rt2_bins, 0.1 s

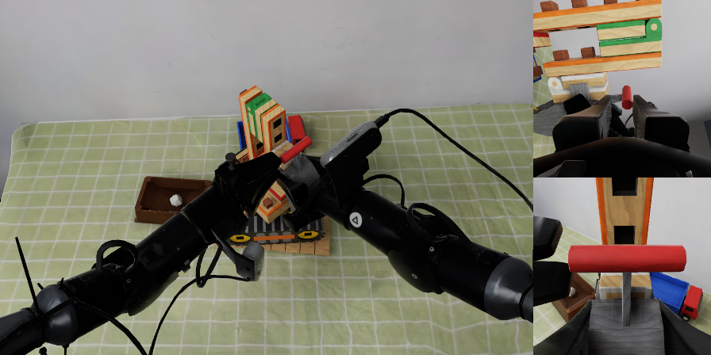R 332 -15 229, 70 63 -33, 67 -74 1, 41. L 304 18 279, 69 -72 -1, -6 -8 100, 21. Camera 13 -3 711, 54 5 -84, 1 -100 -5

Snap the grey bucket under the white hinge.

0 128 128 128 128 128 128 168 128 128 128 128 128 128 214
